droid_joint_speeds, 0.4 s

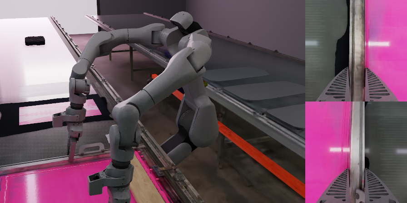R joints 20 -10 -114 -72 164 -23 -60, 416 28 53, 19 -1 -98, 1 -100 1, 43. L joints -40 66 144 -66 -99 53 -14, 346 558 46, 14 -1 -99, 1 -100 1, 44. Base. Camera 535 1480 833, -32 -88 -34, -94 34 0

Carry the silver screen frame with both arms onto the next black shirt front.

[0.04, 0.02, -0.08, -0.01, 0.05, 0.03, 0.05, 1.00, -0.01, 0.01, 0.00, -0.01, 0.00, -0.01, 0.00, 1.00, 0.000, 0.000, 0.000]
